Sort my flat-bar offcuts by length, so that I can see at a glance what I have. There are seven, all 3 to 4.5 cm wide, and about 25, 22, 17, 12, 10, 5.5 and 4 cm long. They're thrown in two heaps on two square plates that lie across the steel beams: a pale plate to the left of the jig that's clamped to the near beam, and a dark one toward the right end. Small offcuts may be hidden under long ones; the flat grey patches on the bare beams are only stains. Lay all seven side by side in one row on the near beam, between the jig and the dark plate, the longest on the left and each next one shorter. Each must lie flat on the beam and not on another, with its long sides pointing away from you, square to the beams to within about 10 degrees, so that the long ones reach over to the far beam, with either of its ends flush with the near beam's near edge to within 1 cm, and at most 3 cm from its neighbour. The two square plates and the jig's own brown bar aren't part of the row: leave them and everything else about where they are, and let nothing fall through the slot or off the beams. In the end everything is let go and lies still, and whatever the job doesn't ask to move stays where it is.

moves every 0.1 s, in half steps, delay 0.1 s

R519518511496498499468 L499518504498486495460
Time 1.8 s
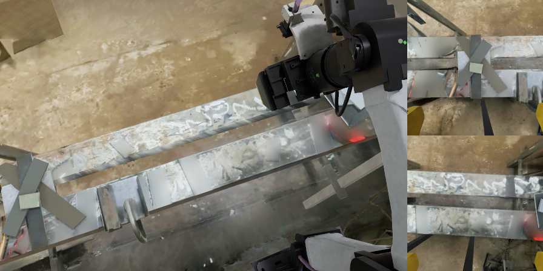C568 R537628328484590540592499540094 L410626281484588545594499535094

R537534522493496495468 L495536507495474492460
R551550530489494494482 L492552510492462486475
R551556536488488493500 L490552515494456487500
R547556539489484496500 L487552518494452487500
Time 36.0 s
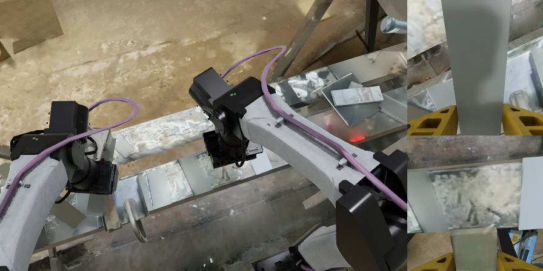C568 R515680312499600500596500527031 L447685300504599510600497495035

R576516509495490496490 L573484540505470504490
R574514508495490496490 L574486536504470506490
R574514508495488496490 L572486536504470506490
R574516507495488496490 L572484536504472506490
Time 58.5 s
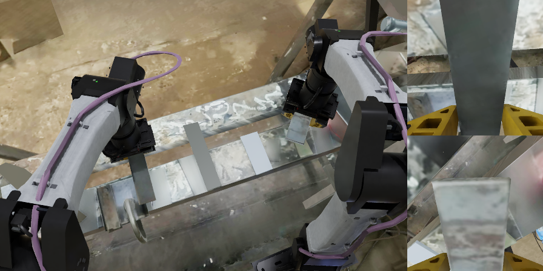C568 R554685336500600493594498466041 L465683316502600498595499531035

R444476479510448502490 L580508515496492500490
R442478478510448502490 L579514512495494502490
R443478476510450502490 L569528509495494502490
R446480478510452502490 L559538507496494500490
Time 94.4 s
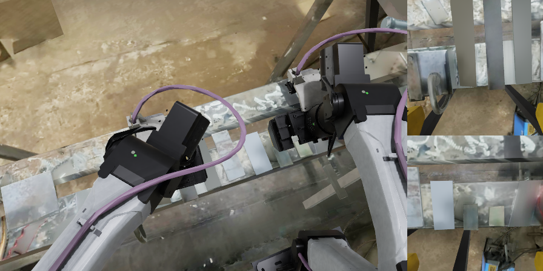C568 R548663322492595529595498533093 L481661298492595531596499529094

R498484506505500504500 L484506496500490504500
R497484507507500505500 L486506497501492503500
R496484509507500505500 L488506498501494503500
R496482509507502505500 L490506498501494503500
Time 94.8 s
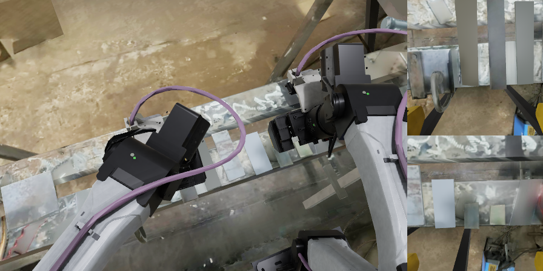C568 R548663321492596528594498533093 L480661298490595531595500531094

R496482509507502505500 L490506498501494503500
R496482509507502505500 L490506498501494503500
R496482509507502505500 L490506498502494501500
R496482509507502505500 L490506498502494501500
R498484510507502505500 L492504499
R500488506506502502500 L493500502
R500492504 L493500502
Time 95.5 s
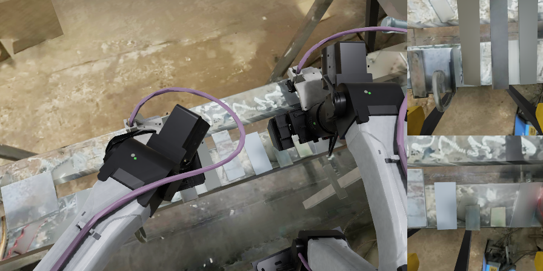C568 R548662322491595530594499533093 L479662297489595530595501532094

R500496504 L495498502
R500496504 L497496503
R500496504 L498494506
R500496504 L499494504
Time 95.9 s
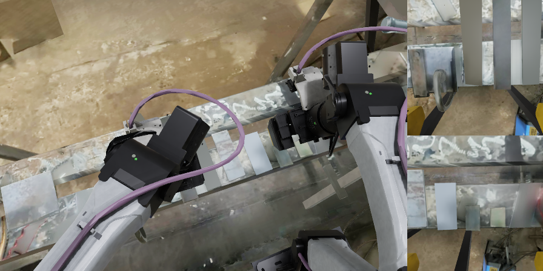C568 R548662322490595530594499533093 L479663297488595530595501533094

R500496504 L499494504
R500496504 L497494503
R500496504 L499494504
R501498503 L499494504
L499494504
L499494504
L499494504
L499494504
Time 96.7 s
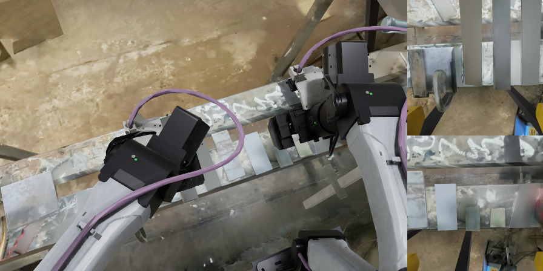C568 R548661322490595531595499533093 L479663297489595530594501533094

L497496503
hold
hold
hold
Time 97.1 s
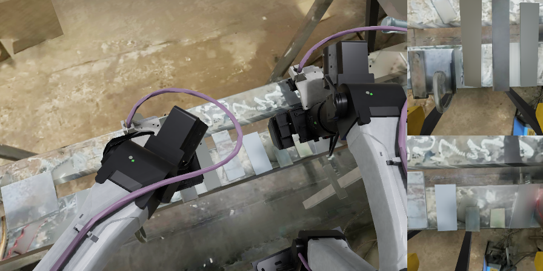C568 R548661322490595531595499533093 L479662297489594531594500533094

hold
hold
hold
L514524490493500497460
L528550483484500496460
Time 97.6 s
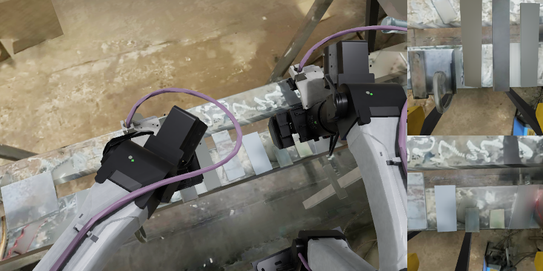C568 R548661322490594532595499532093 L478662298489594531594500534085

L541572475477500493460
L553588473472502489460
L560596471468502488464
L561596469468500488484
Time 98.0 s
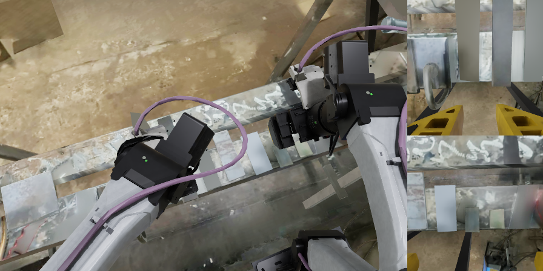C568 R548661322490594532595499532093 L482670295490597524594501534020

L566588467469500486500
L570584462469500486500
L560582465471500487500
L548578469472500489500
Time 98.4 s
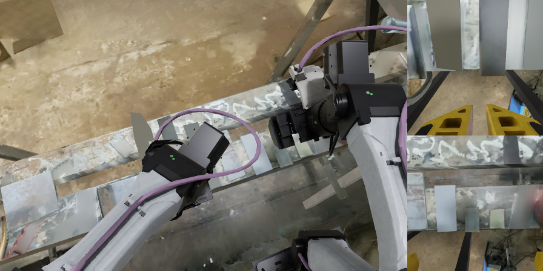C568 R548661322490594532595499532093 L489682291495599511594501534011

L533574474474500490500
L525552479479500492500
L517546483485500494500
L514542486489500496500
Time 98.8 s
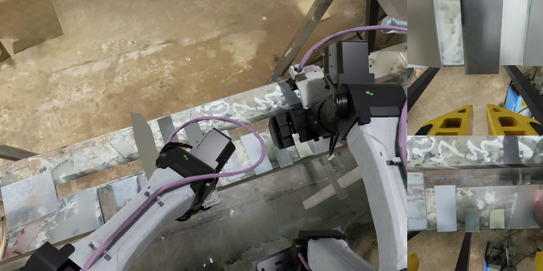C568 R548661322490594532595499532093 L494690289499600504594500534011

L510546485490500498500
L510546485489502500500
L509542486489502500500
L509540486489502500500
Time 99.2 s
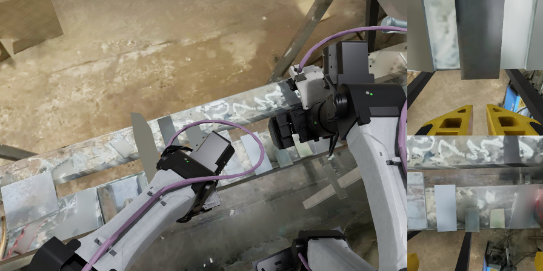C568 R548661322491594531595499532093 L494694289500600504594499535011

L507540486489502500500
L506540483489502500500
L506536483489502500500
L506530483489502500500
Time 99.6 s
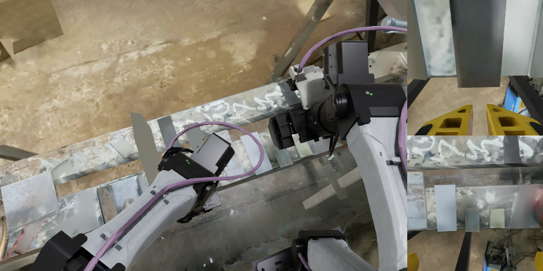C568 R548661322491594531595499532093 L494697290500600504594499535011

L506526485489502500500
L506524483489502500500
L504524482489502502500
L505524481489502502500
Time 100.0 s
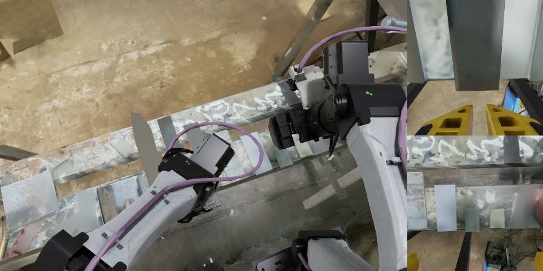C568 R548661322491594531595499532093 L494697290501600505594498535011

L503524480489502502500
L505522481489502502500
L503522480489502502500
L504522482489502502500
L504522482489502502500
L504522482489502502500
L504522482489502502500
L504522482489502502500
L504518482489502500500
L505508487492500499500
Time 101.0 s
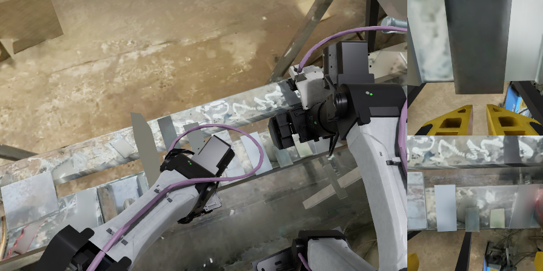C568 R548661322491594531595499532093 L494700289500600502594500534011

L503500493
L500500494
L498498495
L498500495
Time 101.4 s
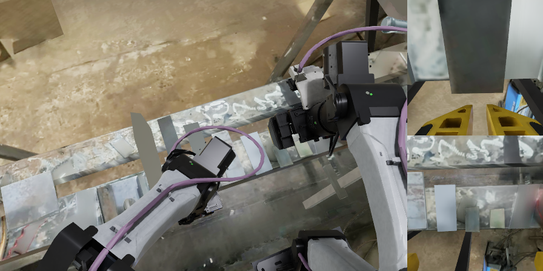C568 R548661322491594531595499532093 L495700288501600500594499534011

L498500495
L498500495
L498500495
L498500495
L498500495
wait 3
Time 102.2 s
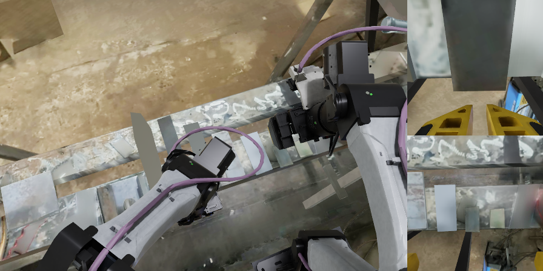C568 R548661322491594531595499532093 L495700288500600499594500534011

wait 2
L499498508
L497498514
L496498518
L498496523
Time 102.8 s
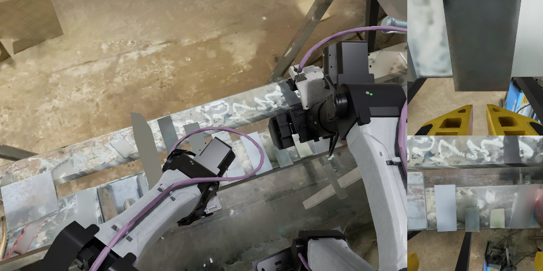C568 R548661322491594531595499532093 L495701287500600498594501535011

L495494526
L495494526
L493494523
L494494521
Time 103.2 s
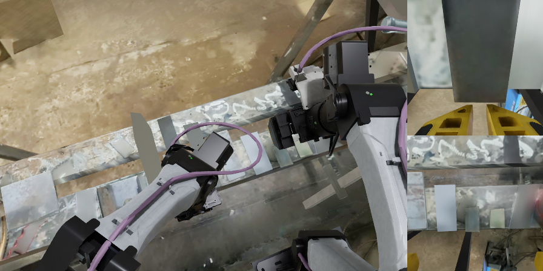C568 R548661322491594531595499532093 L494701290500600498593501536011

L495496519
L496496518
L495496519
L497494514
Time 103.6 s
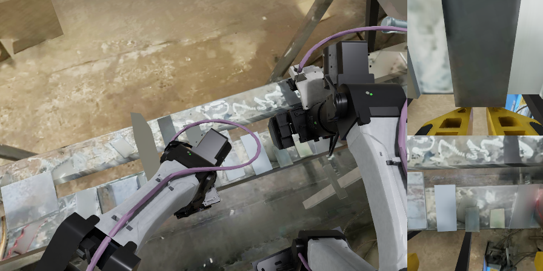C568 R548661322491594531595499532093 L494701291500600497594501535011

L499492508504504500500
L502490501506504500500
L503488497506504500500
L501488496
L501488498
L499486502506502500500
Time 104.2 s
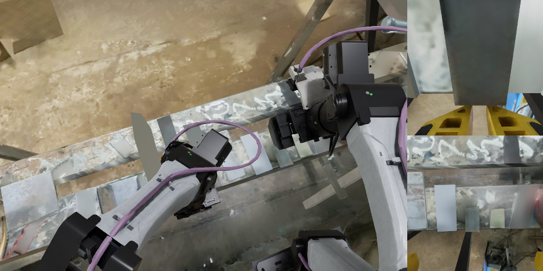C568 R548661322491594531595499532093 L494701290500600496594501535011

L500484506507500498500
L500484506507500498500
L500484506507500498500
L500484506507500498500
L500484506507500498500
L500486506507500498500
L498488506
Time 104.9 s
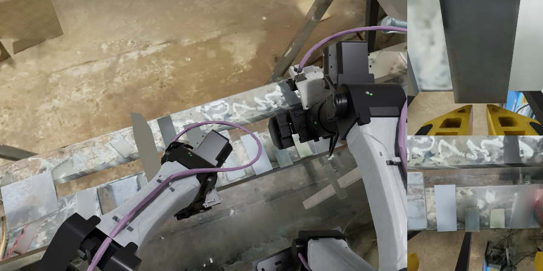C568 R548661322491594531595499532093 L494700290500600497594501535011

L499494504
hold
hold
hold
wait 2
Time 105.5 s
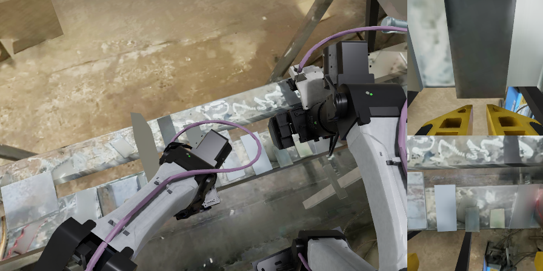C568 R548661322491594531595499532093 L494699290500600498594500535011

hold
hold
hold
hold
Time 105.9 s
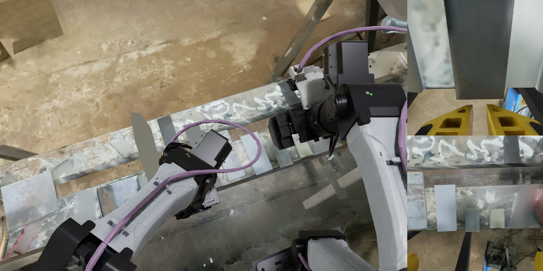C568 R548661322491594531595499532093 L494699290500600499594500535011

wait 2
L499506502
L499510504
L497510507
L496510511
L495510513
L494510517
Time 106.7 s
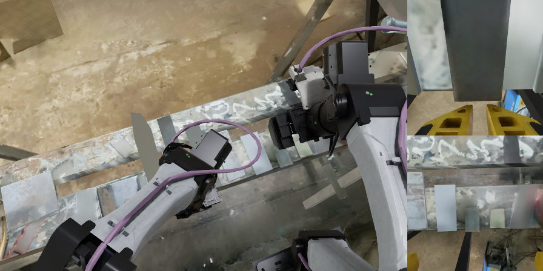C568 R548661322491594531595499532093 L494699291501600500594499535011

L493510519
L494510521
L497510518
L496512516
